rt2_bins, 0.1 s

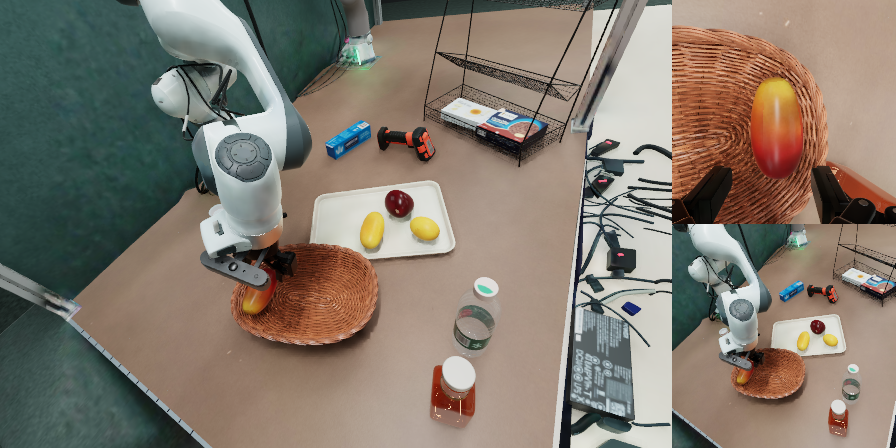R 404 -353 115, -36 -3 -93, -92 -17 36, 68. Camera 824 -542 635, -46 51 -73, 86 46 -21

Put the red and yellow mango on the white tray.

0 127 127 126 128 129 127 0
